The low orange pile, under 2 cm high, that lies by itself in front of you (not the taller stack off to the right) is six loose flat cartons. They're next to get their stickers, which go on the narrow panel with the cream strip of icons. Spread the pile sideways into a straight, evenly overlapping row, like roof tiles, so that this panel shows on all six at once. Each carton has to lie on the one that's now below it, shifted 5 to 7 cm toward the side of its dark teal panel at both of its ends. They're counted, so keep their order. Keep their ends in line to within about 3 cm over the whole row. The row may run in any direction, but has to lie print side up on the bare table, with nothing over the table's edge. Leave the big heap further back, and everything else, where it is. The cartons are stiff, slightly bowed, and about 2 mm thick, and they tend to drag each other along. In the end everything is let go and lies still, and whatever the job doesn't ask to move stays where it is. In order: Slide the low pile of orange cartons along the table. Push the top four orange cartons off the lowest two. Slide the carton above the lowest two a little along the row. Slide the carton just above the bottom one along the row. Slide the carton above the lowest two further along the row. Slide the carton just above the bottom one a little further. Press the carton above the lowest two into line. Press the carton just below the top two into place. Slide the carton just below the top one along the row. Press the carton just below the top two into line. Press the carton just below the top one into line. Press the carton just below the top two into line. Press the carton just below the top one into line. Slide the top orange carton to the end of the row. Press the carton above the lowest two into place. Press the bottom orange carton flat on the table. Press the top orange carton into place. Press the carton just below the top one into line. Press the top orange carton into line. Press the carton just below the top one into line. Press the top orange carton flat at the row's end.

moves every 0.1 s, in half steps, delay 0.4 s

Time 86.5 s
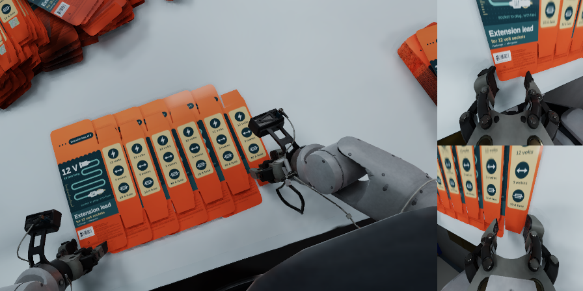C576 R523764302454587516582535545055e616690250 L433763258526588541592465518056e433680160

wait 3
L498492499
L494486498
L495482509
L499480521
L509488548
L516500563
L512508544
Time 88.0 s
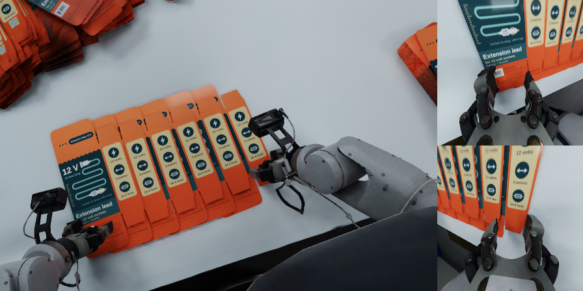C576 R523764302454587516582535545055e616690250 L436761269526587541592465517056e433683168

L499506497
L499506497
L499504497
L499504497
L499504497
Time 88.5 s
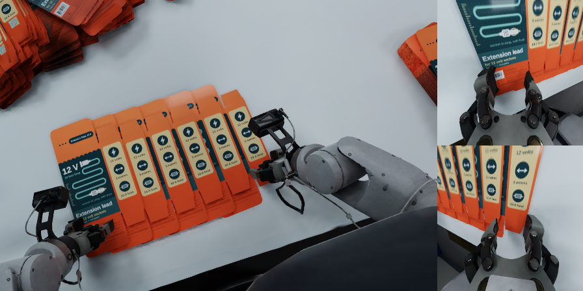C576 R523764302454587516582535545055e616690250 L436762270526587541592465517055e434684169

L499504496
L499504496
L499504497
L499504497
L499504497
L499504497
L499504497
L499504497
L498504495
L496502492
L494502492
L493502489
L493502489
L493502489
L494502492
L496502494
L496502494
L496502494
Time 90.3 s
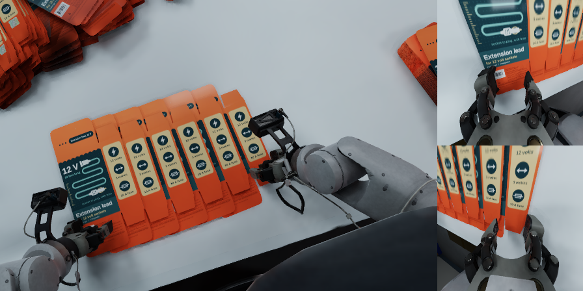C576 R523764302454587516582535545055e616690250 L436762269526587542592465517055e434684168

L498502495
L497502497
hold
hold
R504488501 L499488497
R508476503 L497474497
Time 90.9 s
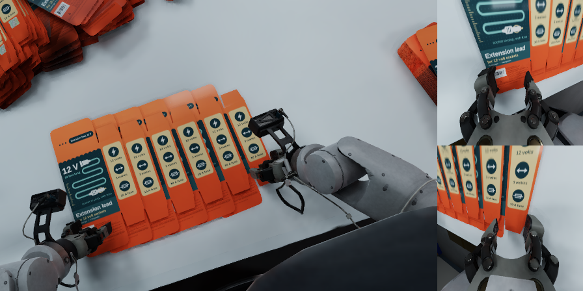C576 R523764302454587516582535545055e616690251 L435762268526587542592465517055e433683167

R487462493500498500500 L494444504508498507540
R464456483500496500500 L488424509514496513540
R413456459502490501500 L484408509519496517540
R377460440502488501500 L479396512521494520534
R344468420499484504500 L473386522524492523522
R332478416501484504500 L470382530525492526509
R329492413499484502500e357524486 L469384540525494526500
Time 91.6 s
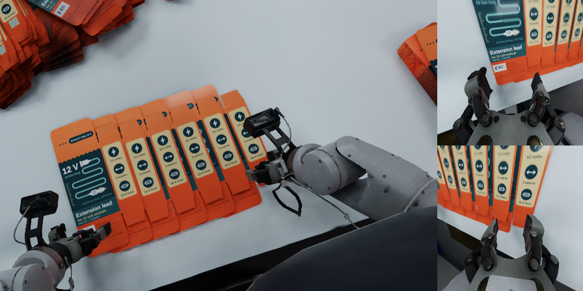C576 R519757300455588515582534547055e614691252 L433752267519587545593470519093e432680162

R330498411499482502500e349514473 L468388548525494526500
R337506414497484503500 L466398556526492524500
R348514419499486502500 L467404563524494523500
R382518438500490500500 L471418560521496520500
R408518449500490500500 L477430553517496517500
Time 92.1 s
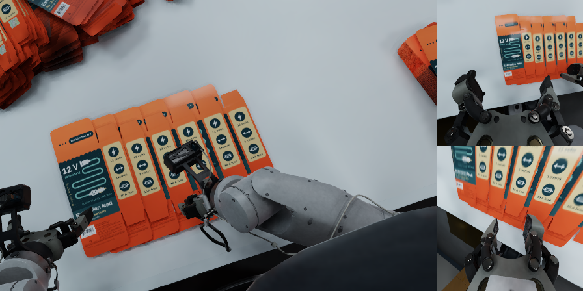C576 R481753280453588510575533557055e587696253 L424725273497579561597487522120e431675155

R448518473 L491460533512498508500
R474516484 L503480516506502502500
R491512497 L504492506
R496504499 L504492506
L502492505
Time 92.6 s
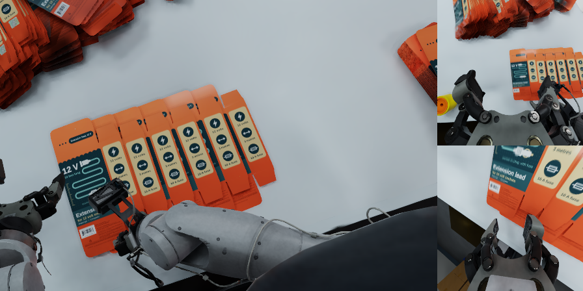C576 R451758264452587505569534564055e559693247 L416707285480566572596500527120e428676160

L502494505
L503494503
L501496503
hold
hold
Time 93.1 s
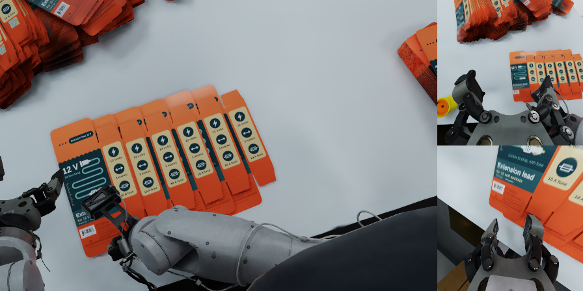C576 R449759263452588505569534564055e556692245 L416706286480565573596500527120e428676161

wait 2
R497506497
R494514492
R494514492
R496512492
R494508494
R490504492
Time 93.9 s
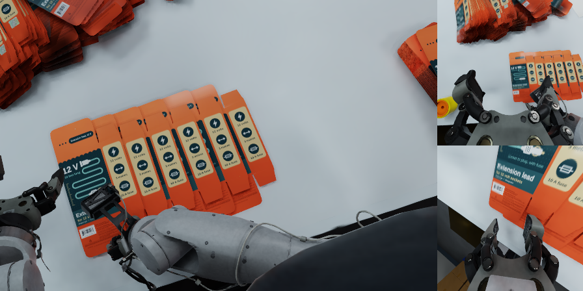C576 R448760263452587505569534564055e555691245 L416705286480565573596500526120e428676161

R488502492
R488500492e488492509
R489500494e492492512
R494500498
hold
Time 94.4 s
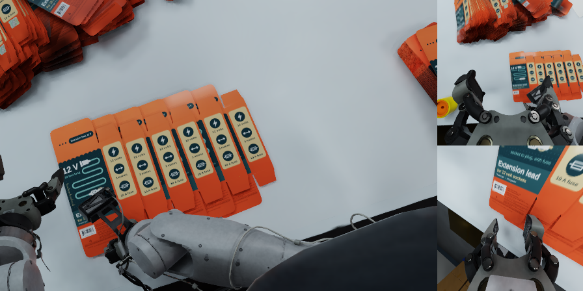C576 R446762262452588505569534564055e553690244 L416705286480565573596500526120e428676161

hold
hold
hold
R506492502
R509482503
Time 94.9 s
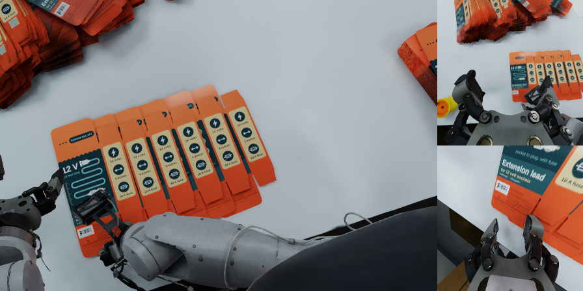C576 R444762260452587505569534564055e551689245 L416705286480565573596500526120e428676161

R508480532500506500500
R505482559500514500500
R503486590500522500500
R502494609500526500500
R502500615500528500500
R500504610500528500500
R500508578500520500500
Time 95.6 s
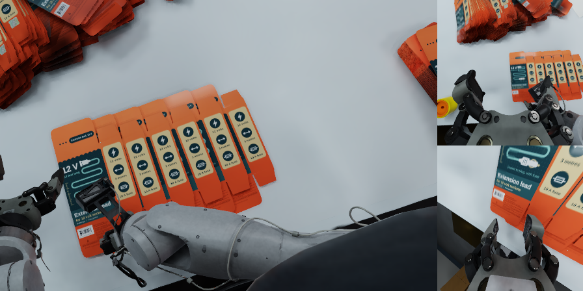C576 R445758268452588508573534559055e551688248 L416705286480565573596500526120e428676161

R500510549500514500500
R499510521498506499500
R498506506
R498502499
Re506500508
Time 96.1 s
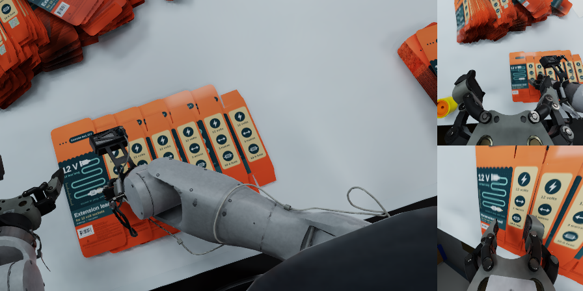C576 R446759293455587518584534543055e545682253 L416705286480565573596500526120e428676161

hold
R504500508
R502500505
hold
hold
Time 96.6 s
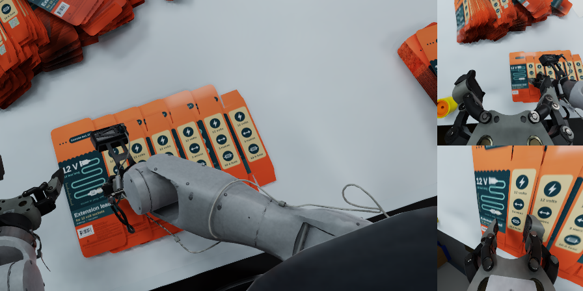C576 R445760293455588518584535541055e543679254 L416705286480565573596500526120e428676161

hold
hold
hold
R502504501
R504506501
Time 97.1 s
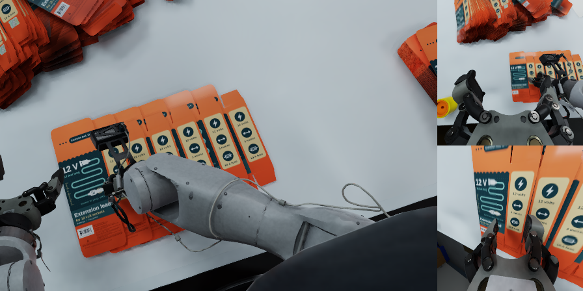C576 R446760294456588518585534541055e543679254 L416705286480565573596500526120e428676161

R504506501
R502506501
R498504499
R493500495
R491500495
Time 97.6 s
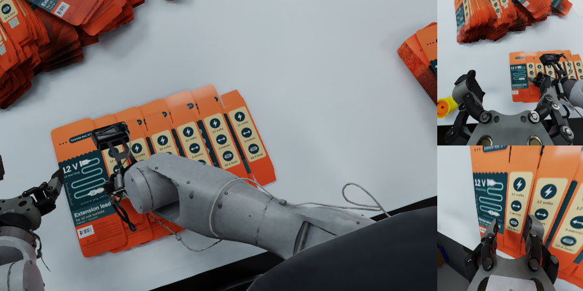C576 R446761295456588518585534541055e543679255 L416705286480565573596500526120e428676161

R491500495
R494498494
R496498494
R497498497
R497498497
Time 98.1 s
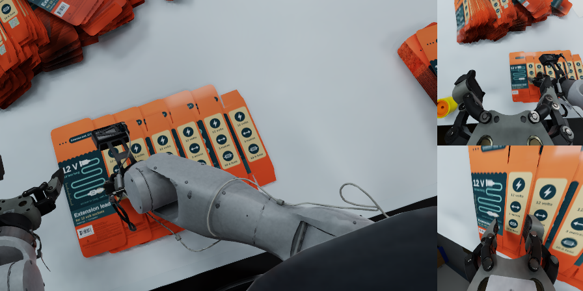C576 R446762295456588519585534541055e542678254 L416705286480565573596500526120e428676161

R498500495
R498500495
R497498497
hold
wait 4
R502500501
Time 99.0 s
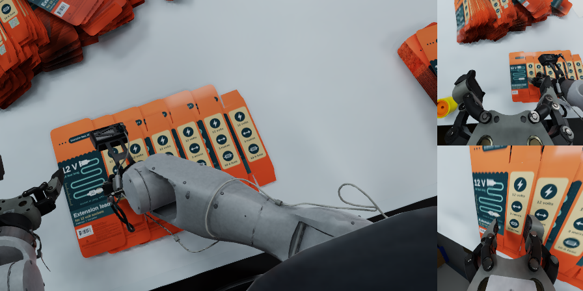C576 R445762294456588518585534541055e541678254 L416705286480565573596500526120e428676161

hold
hold
R504502501
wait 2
R500500500502500501493
R500500500502500501493
hold
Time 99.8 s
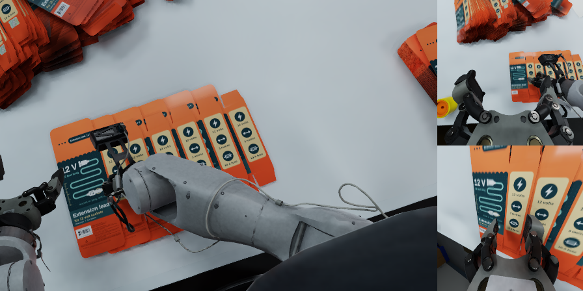C576 R445761294456588518585534541055e542678254 L416705286480565573596500526120e428676161

hold
hold
hold
hold
hold
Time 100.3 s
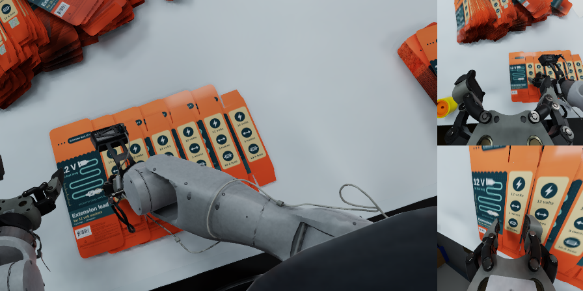C576 R445762294455588519584534541049e542678254 L416705286480565573596500526120e428676161

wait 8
R498502499
R496502499
R492500497
R490500499
R490500499
R494500498
hold
hold
hold
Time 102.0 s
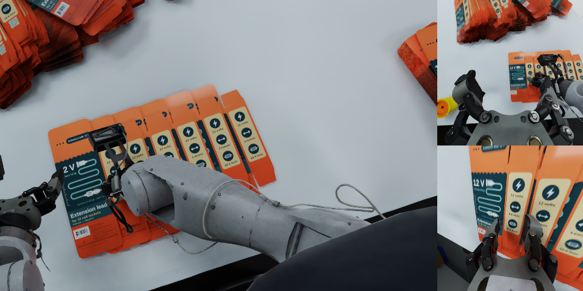C576 R444762294455587519584534541049e540677254 L416705286480565573596500526120e428676161

R503486499
R506474502
R513460507504500501540
R521454505507502498540
R528446505511504498540
R532438507513504498540
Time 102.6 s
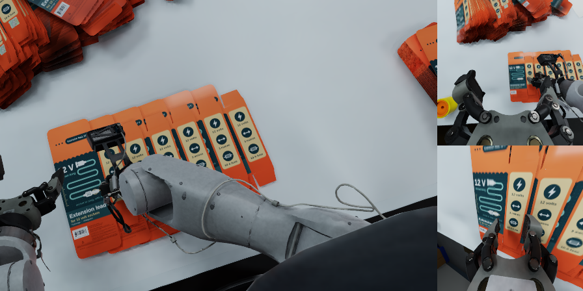C576 R444760294456588519585534541049e541677254 L416705286480565573596500526120e428676161

R543434511513502498528
R552432514513504498513
R566432523516504497500
R574428526518504498500
R589432535520506496500e562538479
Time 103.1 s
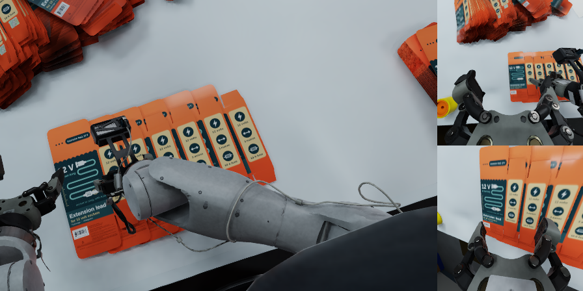C576 R450746295458587527587529540113e553684257 L416705286480565573596500526120e428676161

R597442525513508498500
R610450532513506498500
R619450542516506497500
R630458547518508496500e595516489
R633462549518508496500e596516474
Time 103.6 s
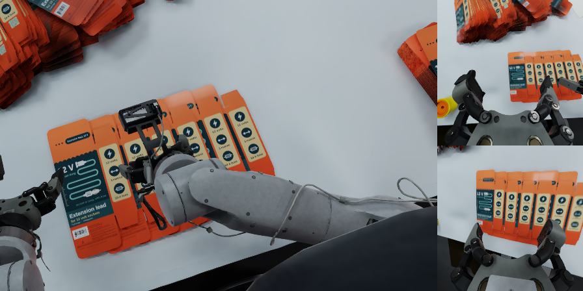C576 R469728302463583541589520540120e569690260 L416705286480565573596500526120e428676161

R637476544512508496500
R640478549514506496500
R637482550514506496500e594504450
R632488546512506496500e581504437
R616496536510508497500
